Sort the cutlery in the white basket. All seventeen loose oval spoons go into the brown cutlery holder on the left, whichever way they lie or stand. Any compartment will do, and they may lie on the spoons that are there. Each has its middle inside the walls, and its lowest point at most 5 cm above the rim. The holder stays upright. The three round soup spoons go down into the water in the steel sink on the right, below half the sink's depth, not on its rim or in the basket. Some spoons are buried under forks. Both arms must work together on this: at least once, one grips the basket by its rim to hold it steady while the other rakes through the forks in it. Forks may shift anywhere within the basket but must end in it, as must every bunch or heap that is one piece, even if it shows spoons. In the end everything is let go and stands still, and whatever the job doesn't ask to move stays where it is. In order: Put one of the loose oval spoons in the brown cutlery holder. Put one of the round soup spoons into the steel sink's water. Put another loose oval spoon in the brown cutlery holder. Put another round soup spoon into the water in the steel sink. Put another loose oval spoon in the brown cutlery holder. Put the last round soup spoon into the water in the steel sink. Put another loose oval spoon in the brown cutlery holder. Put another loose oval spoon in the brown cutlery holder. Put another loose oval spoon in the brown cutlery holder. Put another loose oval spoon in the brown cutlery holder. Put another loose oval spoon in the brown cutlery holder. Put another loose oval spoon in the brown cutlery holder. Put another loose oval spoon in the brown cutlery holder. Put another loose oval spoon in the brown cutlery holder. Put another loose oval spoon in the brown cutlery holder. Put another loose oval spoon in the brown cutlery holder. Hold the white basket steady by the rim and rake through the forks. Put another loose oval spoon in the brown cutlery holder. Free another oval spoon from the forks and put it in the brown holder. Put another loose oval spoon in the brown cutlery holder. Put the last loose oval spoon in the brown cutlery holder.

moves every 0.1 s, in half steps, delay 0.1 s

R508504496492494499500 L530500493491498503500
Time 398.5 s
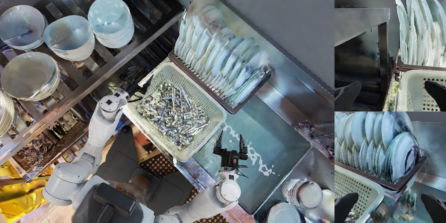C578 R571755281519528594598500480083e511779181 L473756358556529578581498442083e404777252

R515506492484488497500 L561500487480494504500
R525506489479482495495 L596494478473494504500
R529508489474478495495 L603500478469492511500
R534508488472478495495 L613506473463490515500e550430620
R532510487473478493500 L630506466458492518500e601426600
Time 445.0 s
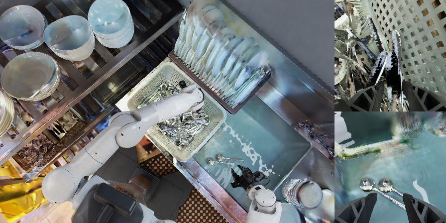C578 R587799241476581554592500540036e561709152 L524791336500595531589486543024e460706279

L501504503500502500476
L502502501500502500476
L500498500500500500489
L500500500500500500490
L500500500502500501490
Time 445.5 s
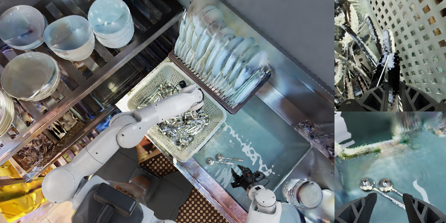C578 R587799241476581554592500540036e561709152 L524792336500595531589486542010e461707279

L500498500502500501490
hold
hold
hold
hold
L502488501
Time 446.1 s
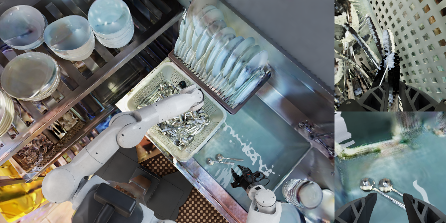C578 R587799241476581554592500540036e561709152 L524792336500595532589486542010e461706279

L502476501
L500454500
L501438498
L484420499497494501490
L468412494495486503490
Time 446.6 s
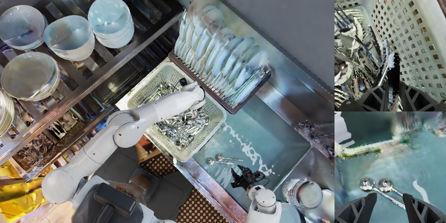C578 R587799241476581554592500540036e561709152 L523779336499595531589487544010e458698280

L444416492492476504490
L429428485490470505490
L429442485489472507490
L439448486492476506490
L453462488494482504490
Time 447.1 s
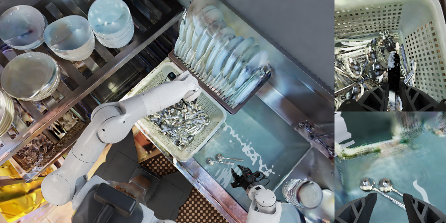C578 R587799241476581554592500540036e561709152 L508762334488596524578494563010e451683281

L463468490495486503490
L482486492496492501490
L496494499
hold
hold
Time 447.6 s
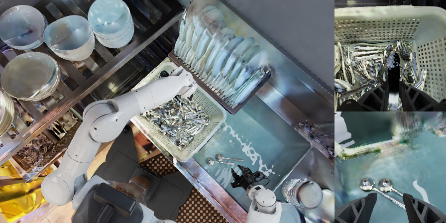C578 R587799241476581554592500540036e561709152 L502757333485597520572497570010e444675281

hold
L471498480501498503490
L439496462503498505490
L409492444503498509490
L397494431504496512490
L391492428504496514490e434426463
L390492427504496514490e438434460
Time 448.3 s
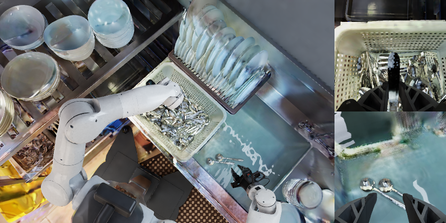C578 R587799241476581554592500540036e561709152 L481755319477595523569499573010e430662278

L388492433504496512490
L388496433504496512490
L384506438506496515490
L383516441507496517490
L382532450506494519490
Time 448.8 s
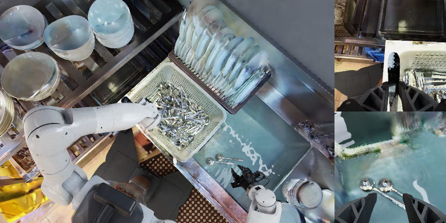C578 R587799241476581554592500540036e561709152 L452755304465590527565502576010e417651270

L384542457508494520490e493482472
L384554467508494522490e517490480
L386560476509496524490
L389568477508496526490
L392572476508494526490e552536541
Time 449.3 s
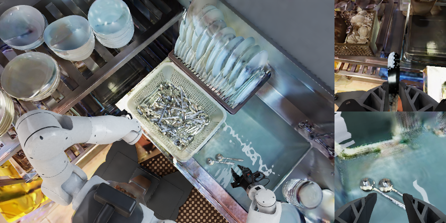C578 R587799241476581554592500540036e561709152 L426767298450580532561506579010e417650269

L391572478509494524490e564546543
L388568481508496526490
L383556477509496528490
L381544479515496530490e603584526
R500484500495490496500 L375522475518496534490e602594517
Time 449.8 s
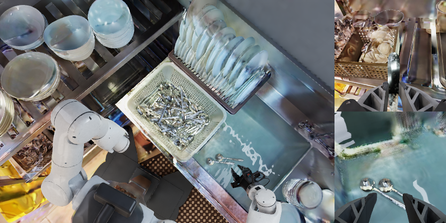C578 R587799241476581554592500540036e561710152 L395785293430561538553510584010e436668279

R500470500489480490500 L374506474519494536490
R499450508486472487500 L376482473521496537490
R494440511484468486500 L382468475526498536490e584620484
R480424533486470485500 L386458474526504534490e564634486
R460414550486474485500 L392456476527508532490
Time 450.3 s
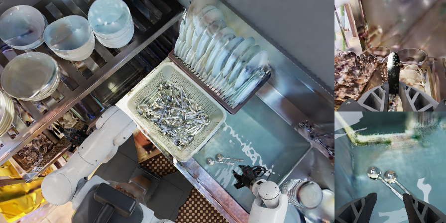C578 R586788241475591534580499561036e562710156 L364781287415527546548505587010e455697281

R441416569489484488500 L396464490521516526490
R431422578494492492500 L406476509517526518490e459644526
R427428579496496494500 L421486522511526510490e432614540
R428428577496498494500 L432496528505524504490
R421438577495502496500 L447512533499520497490
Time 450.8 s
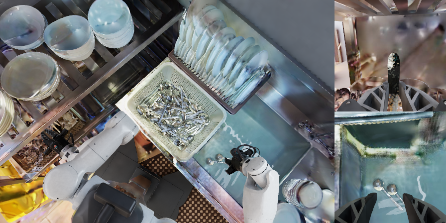C578 R569769259480595524576499566036e566709167 L342775290424508564564499576010e451728284

R417446577497508497500 L453522526494514494490
R407464574497518497500 L467538523489506488490
R407478570499526496500 L478548516484500484490e488508504
R443494538499514496500 L490528509492498491490e501504498
R448504535498532493500e473360544 L489534509489498490490
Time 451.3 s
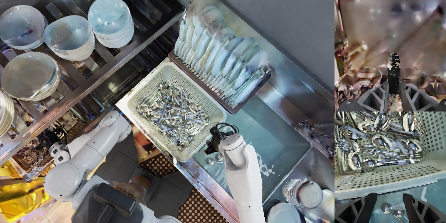C578 R548761276482595525582501557036e568700184 L334784294428521566568500573010e443736287

R431512542498546493500e466378562 L485560514479496480490
R411526546497556495500e464404581 L479566518479494476490
R399536548497562495500e456412599 L480566521479496476490
R389546547495568496500e443412620 L481558519482496479490
R383552545493574496500e428418638 L483550518485496482490
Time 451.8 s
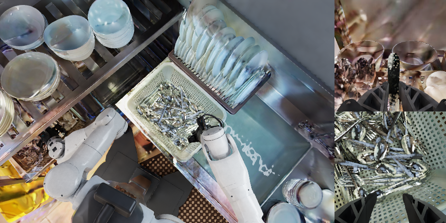C578 R531763288487594533594500534036e562683198 L330801297433548556565502576010e439735290

R382558543491578495500e417432651 L489542515488498485490
R383560539489578494500e410454655 L489536513489498488490
R385560535489574494500e408484653 L489532509489498490490
R390550539493562496500e419518635 L490528509491498490490
R405536538498538499500 L491524508492498491490
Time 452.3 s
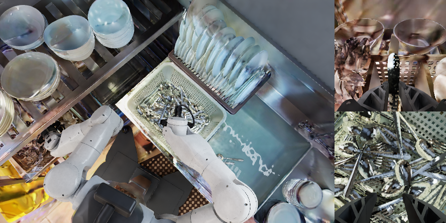C578 R504773300508594532598499479036e547676225 L327811300438562549564503577010e435735292

R424526538501534503500 L493520508494498494490
R442520529502526501500e473556556 L494516506494498494490
R454516523500520500500e490566543 L496516505494500494490
R469512511499510504500 L495508503
R487504502
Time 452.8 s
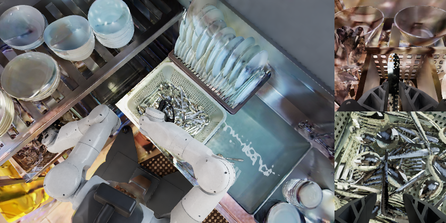C578 R491778307514594530591500460036e538685240 L326815301441567545563504577010e432735293

hold
hold
hold
hold
R499528504505502497485 L500500500500500500514
R500556506510502495485 L500500500500500500513
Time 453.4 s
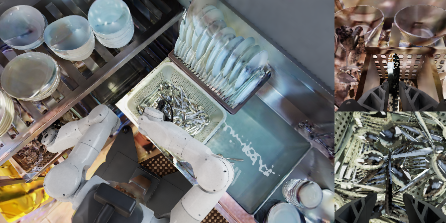C578 R491779308515593533591500459031e538689242 L326815301441567545563504577012e432735293

R503576505506500496491e509574518 L500500500500500500510
R506574508503500497500e514586513
R503554505
R503532505
R504518508
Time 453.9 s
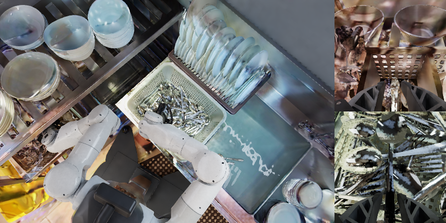C578 R492792310517592536591500459022e539700244 L326815301441567545563504577022e432735293

R501514503e504528499
R501506503500500500478e507524498
R498504499499502502478
R500502500500502500490
R500502500500500500491
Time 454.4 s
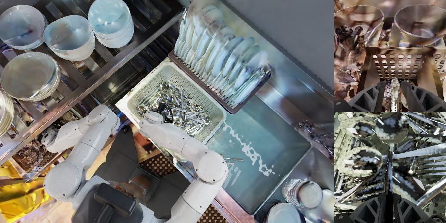C578 R492794311517592536591500459010e539703244 L326815301441567545563504577022e432735293

R500502500498500499491
R501482498
R499462496
R491458482
R484470467e515498488
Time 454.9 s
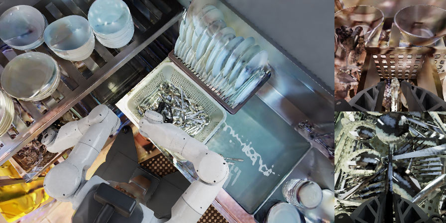C578 R492790309517592536591499458010e540701244 L326815301441567545563504577022e432735293

R487474477e514504490
R494474492
R500456500
R500442500
R511422499
